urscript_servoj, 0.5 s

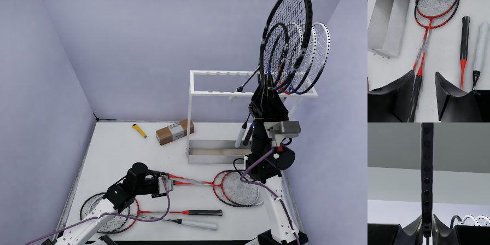R joints 23 88 121 31 8 -21, 310 -216 770, 43 3 90, 0 -100 3, 9. L joints -37 65 56 -21 34 38, 235 41 241, 26 -88 -39, -94 -14 -31, 31. Camera -124 -2 1129, 62 0 -78, 2 -100 2
servoj([0.3954, 1.5435, 2.1104, 0.5460, 0.1456, -0.3689]) # right
rq_move(232) # right
servoj([-0.6450, 1.1413, 0.9710, -0.3612, 0.5967, 0.6676]) # left
rq_move(173) # left

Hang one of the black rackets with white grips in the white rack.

servoj([0.3180, 1.5174, 1.9937, 0.5327, 0.1642, -0.2391]) # right
rq_move(255) # right
servoj([-0.6936, 1.1676, 0.8846, -0.4049, 0.5115, 0.6944]) # left
rq_move(175) # left
